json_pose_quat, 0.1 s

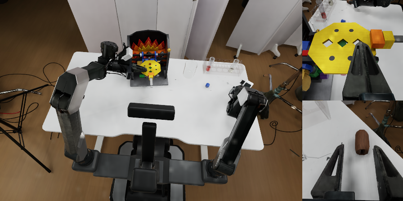R 465 -527 37, 77 -54 -32, -58 -82 -1, 38. L 368 59 269, 12 -96 -24, -99 -12 2, 0. Camera -163 -15 902, 50 3 -87, 8 -100 1
{"right": {"position": [0.465, -0.527, 0.037], "rotation": [0.173, 0.775, -0.248, 0.555], "gripper": 0.038}, "left": {"position": [0.368, 0.059, 0.269], "rotation": [0.413, 0.594, -0.517, 0.457], "gripper": 0.000}}

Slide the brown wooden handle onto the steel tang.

{"right": {"position": [0.460, -0.535, 0.027], "rotation": [0.179, 0.778, -0.253, 0.547]}}
